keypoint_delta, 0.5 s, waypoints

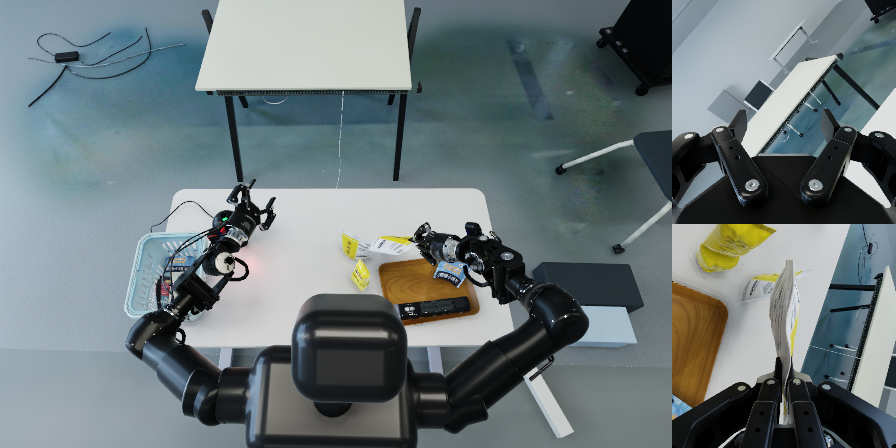R 232 1064 543, -47 72 52, -35 -68 64, 5. L -207 985 669, 36 7 93, 64 71 -30, 77. Camera 1313, 0 87 49, 100 0 0

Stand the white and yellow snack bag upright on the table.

R370499528476480507484484501 L535508420504563440556605480
